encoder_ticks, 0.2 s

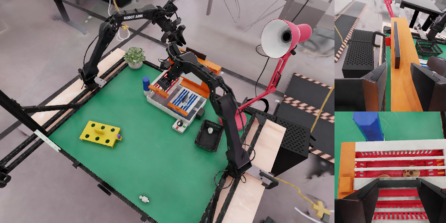R joints -25 130 119 -52 -11 -19, 205 52 142, 2 49 -87, 100 -5 0, 46. L joints 62 129 121 -46 58 34, 394 76 251, -13 -91 -40, -97 4 24, 29. Camera -389 -344 914, 46 31 -83, 55 -83 0
1768,3525,3407,1457,1926,1832,46,2750,3513,3424,1526,2709,2439,29

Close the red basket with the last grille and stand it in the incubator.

1769,3521,3354,1509,1928,1834,0,2750,3513,3424,1526,2709,2439,29
